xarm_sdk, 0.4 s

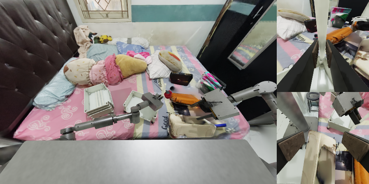R 345 -355 287, -2 71 -71, 100 4 0, 78. L 543 -195 179, 59 -72 -36, -77 -64 0, 14. Base. Head 0 49. Camera 82 -2 774, 66 -1 -75, -1 -100 0
right.set_servo_cartesian([344.8, -354.6, 286.8, 179.6, -45.2, 92.3])
right.set_gripper_position(850)
left.set_servo_cartesian([542.6, -194.6, 179.3, -179.8, -68.8, -50.6])
left.set_gripper_position(153)
base.move(0.0, 0.0, 0.0)
head.move(0.0, 48.7)

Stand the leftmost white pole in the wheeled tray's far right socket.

right.set_servo_cartesian([344.8, -354.6, 286.9, 179.8, -45.2, 92.1])
left.set_gripper_position(137)
base.move(-0.2, 0.0, 0.0)
